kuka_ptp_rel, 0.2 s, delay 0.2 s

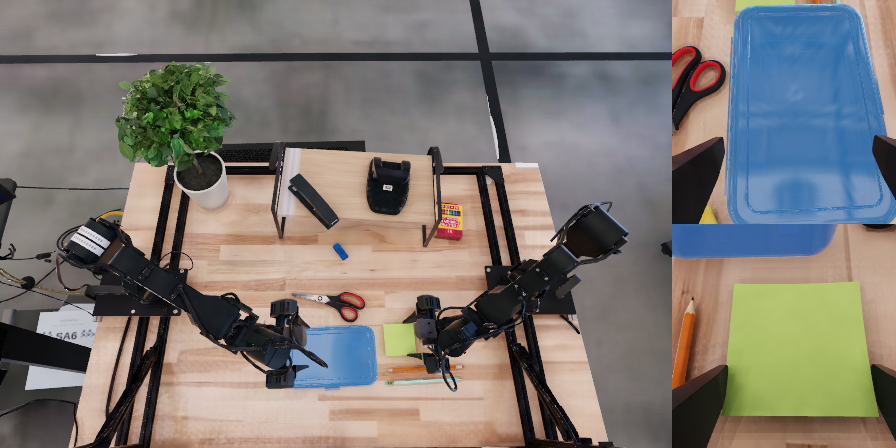R joints 35 87 22 10 20 27, -121 -179 24, -3 65 -76, 100 3 -1, 74. L joints -28 95 60 -21 -17 -23, -153 75 119, 0 -61 -79, -100 1 0, 79. Camera -291 14 1051, 42 -1 -91, -1 -100 1

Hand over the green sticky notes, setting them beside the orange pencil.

R: PTP_REL {A1 -0.06, A2 0.70, A3 -0.10, A4 0.83, A5 -0.04, A6 -0.06}
R: GRIP(57.9)
L: GRIP(79.8)
